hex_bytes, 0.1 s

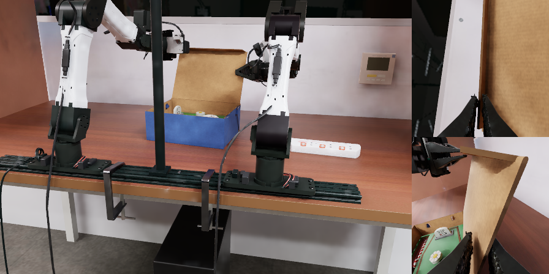R 119 167 1251, -89 11 45, 46 24 85, 13. L -71 89 1320, 79 13 60, -4 99 -17, 4. Camera 367, 0 31 95, 100 -1 0

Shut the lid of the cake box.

800800800800800800DE58038137FD8B280087DFFF
